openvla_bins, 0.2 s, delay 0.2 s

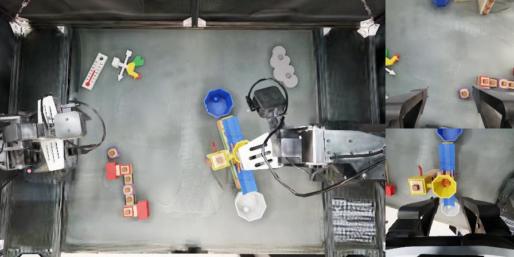R 150 52 579, -11 10 99, 96 -26 13, 34. L -248 9 629, 47 -2 88, 21 97 -9, 58. Camera 864, 1 -10 -100

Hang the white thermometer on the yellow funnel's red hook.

138 128 129 138 107 91 144 114 98 155 119 108 94 246
